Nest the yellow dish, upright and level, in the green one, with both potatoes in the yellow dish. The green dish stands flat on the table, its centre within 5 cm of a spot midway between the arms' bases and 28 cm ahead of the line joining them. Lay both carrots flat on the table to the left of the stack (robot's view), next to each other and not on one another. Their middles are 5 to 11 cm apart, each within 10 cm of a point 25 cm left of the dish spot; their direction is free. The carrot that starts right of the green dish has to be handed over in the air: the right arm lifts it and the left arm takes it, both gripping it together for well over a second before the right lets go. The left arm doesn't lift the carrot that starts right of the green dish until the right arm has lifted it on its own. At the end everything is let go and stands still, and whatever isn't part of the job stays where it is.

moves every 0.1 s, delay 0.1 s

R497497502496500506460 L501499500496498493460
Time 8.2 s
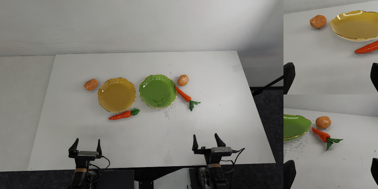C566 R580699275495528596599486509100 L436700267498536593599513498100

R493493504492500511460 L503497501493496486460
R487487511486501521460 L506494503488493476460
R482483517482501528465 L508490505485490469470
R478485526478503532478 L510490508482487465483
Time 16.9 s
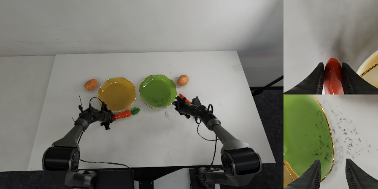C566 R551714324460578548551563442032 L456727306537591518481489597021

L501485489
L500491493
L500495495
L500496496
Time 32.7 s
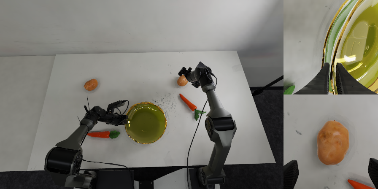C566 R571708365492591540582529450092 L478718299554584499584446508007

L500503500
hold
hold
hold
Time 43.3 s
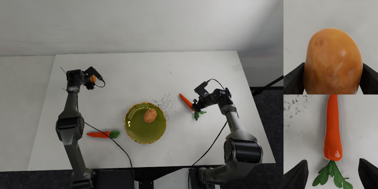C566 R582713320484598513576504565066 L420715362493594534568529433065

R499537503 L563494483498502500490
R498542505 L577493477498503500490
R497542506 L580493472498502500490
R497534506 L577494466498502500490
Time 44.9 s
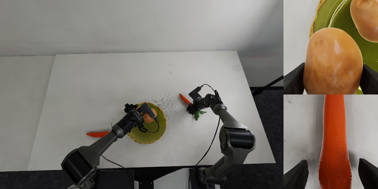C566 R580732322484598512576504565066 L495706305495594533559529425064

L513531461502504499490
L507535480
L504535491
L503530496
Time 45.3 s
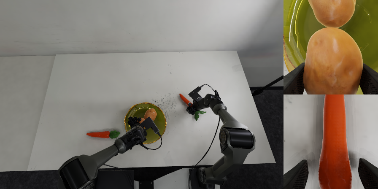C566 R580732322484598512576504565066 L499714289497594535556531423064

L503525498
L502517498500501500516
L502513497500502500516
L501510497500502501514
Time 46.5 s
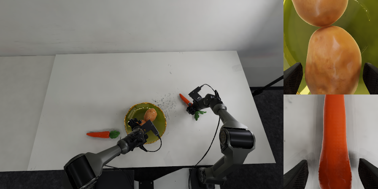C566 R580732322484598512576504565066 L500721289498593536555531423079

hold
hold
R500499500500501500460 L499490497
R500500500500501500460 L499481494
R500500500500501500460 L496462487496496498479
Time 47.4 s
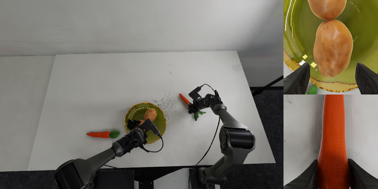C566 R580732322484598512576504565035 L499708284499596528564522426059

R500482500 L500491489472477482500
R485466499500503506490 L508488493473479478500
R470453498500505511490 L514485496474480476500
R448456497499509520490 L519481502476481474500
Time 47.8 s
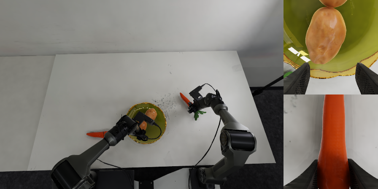C566 R579727322482598513578506563035 L498706283515599501583489445059

R431466496497512526490 L521478507477482472500
R423472494495514530490 L521473516480482469500
R420472493494515532490 L521468523483482468500
R422469490492515533490 L518463533488481466500
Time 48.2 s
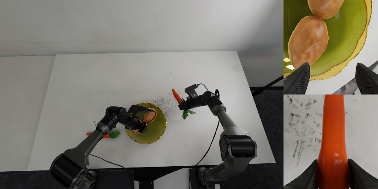C566 R561718322463592514581525553035 L501702287541590487585457469059

R423465489491515533490 L515460540491480466500
R426460488490515533490 L507458548494479466500
R428457488489514534490 L501458554496478466500
R433453488487514534490 L491458558499478468500
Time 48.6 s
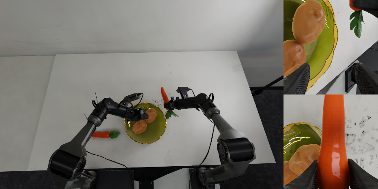C566 R537708319436575515575557534035 L503693299572569492569428495059

R437451488486513535490 L485459559501477470500
R444449489485513534490 L484467547502482477500
R449449489485512533490 L487474534503487483500
R462457491488509526490 L492484519503493490500
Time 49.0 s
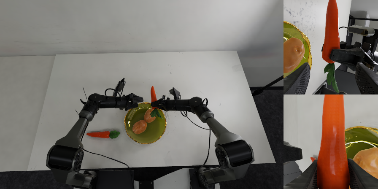C566 R516694316414548519550586508035 L497683318589543515542410512059

R474465493492506520490 L497489509503497494500
R486476495496502512490 L499493504502499497500
R493484496499500507490 L499494502502500497500
R496488496501498504490 L499495502
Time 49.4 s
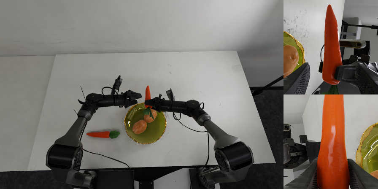C566 R509686315409534522534594495035 L495682321590539519537408513059

R497490495501498503490 L499495502
R497490495502497503490 L499495501
R497490495502497503490 L499496500
R497491496502498502490 L500497499
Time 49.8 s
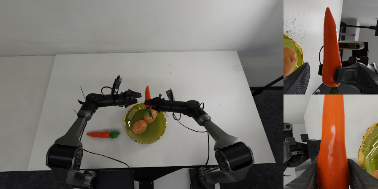C566 R508686315408533522533594494035 L495681322591537520536407511059

R499494498 L501498498
R499497500 L501499498
hold
hold
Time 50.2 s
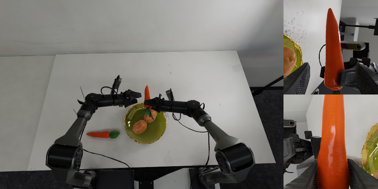C566 R508683314407531521531595495035 L495681322591536520535407511059

hold
L508502502
L516505503
L526509507
L534510510
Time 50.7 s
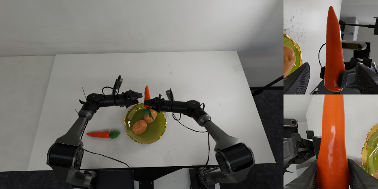C566 R508683314407531521531595496035 L498682321591536519534407512059

L532509512
L528507512
L517503510501498501460
L509500507501498501460
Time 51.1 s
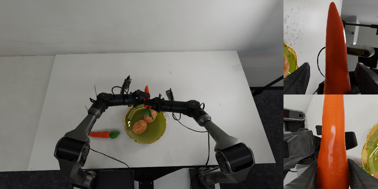C566 R508683314407531521531595496035 L507686324591536518534407512052

L503498506501498501460
L501501504501498501471
L501501504501498501472
L501501504501498502473
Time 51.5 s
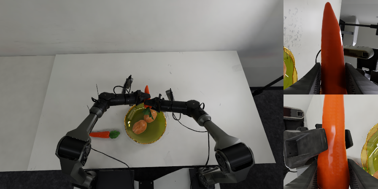C566 R508684314407531521531595496035 L508685324592536518534407511029

L501501504501498501473
L501500503
L501500503
L500500502
hold
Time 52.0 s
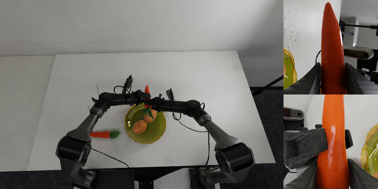C566 R508684314408531522531595496035 L509685324591536519534407511029

hold
hold
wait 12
R500500499499499500532
R500500499499499500532 L500500501
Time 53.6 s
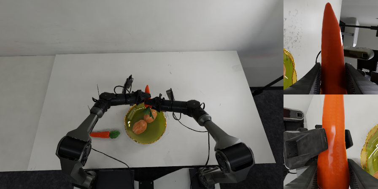C566 R508684314408531522531595496037 L509685325591536520534407511029

R500500499500499500526
R502502500501500499507 L501500498
R510501501 L492496492499503500490
R516499501 L482493490499503500490
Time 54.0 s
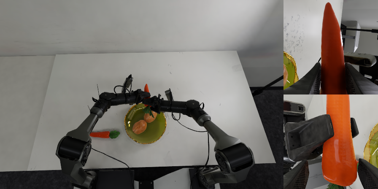C566 R507682313407530520530595496065 L508686326590537522536407511029

R529495496 L473503485507509508490
R539493492 L468514480514514516490
R537495491 L469525477521520522490
R530498492 L471532476523523524490
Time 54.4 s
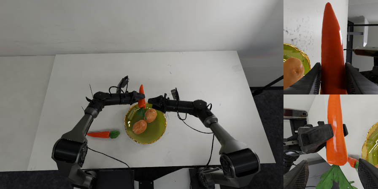C566 R515678312407530521530595498065 L500687324587545520547412498029

R517502495 L470533477523525525490
R510505497 L469533478522526525490
R505506499 L466531479521528525490
R505506500 L463530480520529524490
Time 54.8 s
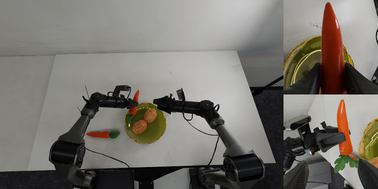C566 R520677311407530521530595498065 L491697319575565513564433463029

R504506500 L460529480518530524490
R504506500 L458528480517530524490
R504505500 L456526481515531524490
R503504501 L455524482514532524490
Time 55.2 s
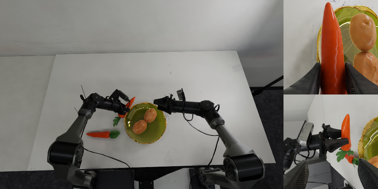C566 R520677311407531521531595497065 L480706314558581507561463430029

R501502501 L452521483513533523490
L451520482511534523490
L449518483509535523490
L448516483507535524490
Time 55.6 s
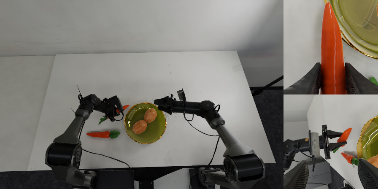C566 R521678311407531521531595496065 L466713310537593504537490408029

L454522485504530520490
L461529487502525517490
L475534490500515510490
L486537493500508506490
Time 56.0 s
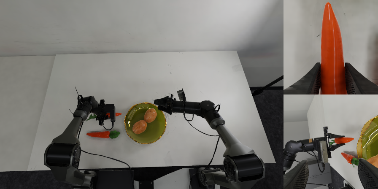C566 R521678311407531521531595496065 L453719306518598501505500400029

L493530495499503503490
L497523495
L498513495498500501525
L498509494498499500525
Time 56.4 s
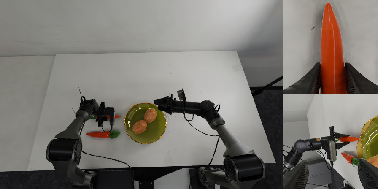C566 R521678311407531521531595496065 L451727306514599502500502400030

L499508493497499500521
L499506493497499500500
L499505493497499500500
L500505493497499500500
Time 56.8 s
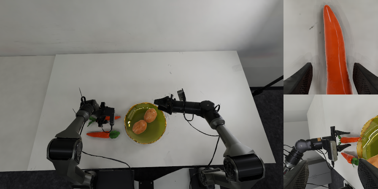C566 R521678311407531521531595496065 L450728306514599502499502400052

L500504495
L500502497
L500501498
hold
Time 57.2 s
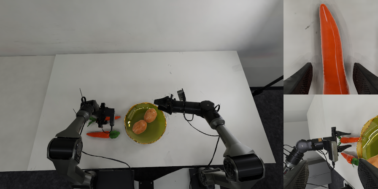C566 R521678311407531521531595496065 L450729305514599500499500400052

hold
hold
L498490500
L497480500
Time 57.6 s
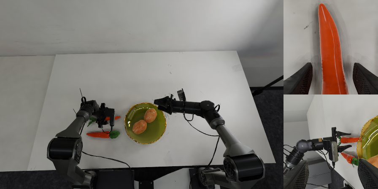C566 R521678311407531521531595496065 L450729304514599500500500400052

L493458500
L490438501
L489439501
L491450499
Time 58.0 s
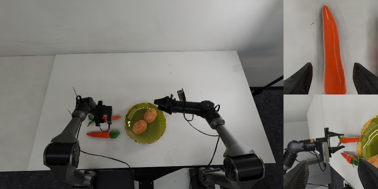C566 R521678311407531521531595496065 L449720305515599500501500400052

L494471497
L497484498
L498491499
L498493500
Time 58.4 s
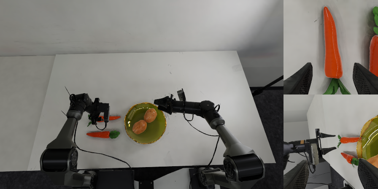C566 R521678311407531521531595496065 L447710305515599499501499400052

L498493500
L498493500
L499494501
L500496501
hold
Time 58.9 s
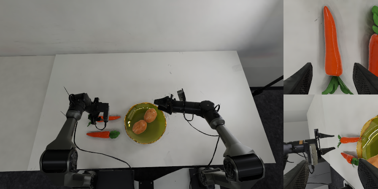C566 R521678311407531521531595496065 L446708305514599500500500400052

hold
hold
hold
hold
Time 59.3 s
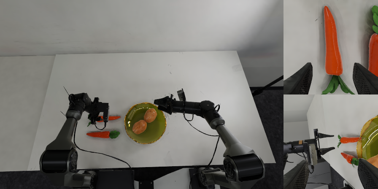C566 R521678311407531521531595496065 L446708305514599500500500400052

hold
hold
hold
hold
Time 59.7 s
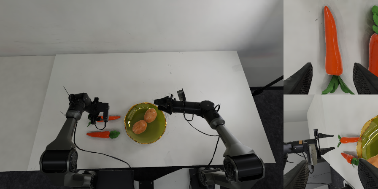C566 R521678311407531521531595496065 L446708305514599500500500400052

hold
hold
hold
hold
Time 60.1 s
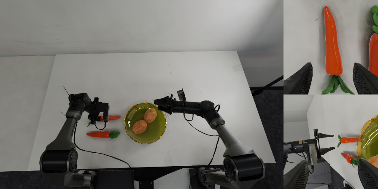C566 R521678311407531521531595496065 L446708305514599500500500400052

done
